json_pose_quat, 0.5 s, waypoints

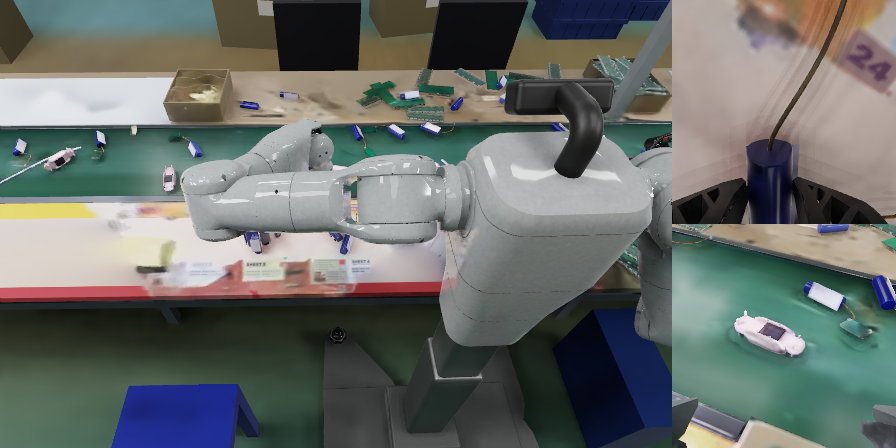R 365 -416 148, 77 28 -57, 36 -93 2, 79. L 279 295 23, -15 -18 -97, 56 -82 7, 20. Camera -407 294 886, 63 -1 -78, -1 -100 0
{"right": {"position": [0.365, -0.416, 0.148], "rotation": [0.075, -0.870, -0.168, -0.457], "gripper": 0.079}, "left": {"position": [0.279, 0.295, 0.023], "rotation": [0.065, 0.950, 0.290, -0.097], "gripper": 0.020}}

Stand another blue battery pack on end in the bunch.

{"left": {"position": [0.264, 0.330, 0.065], "rotation": [0.039, 0.960, 0.275, 0.029], "gripper": 0.000}}
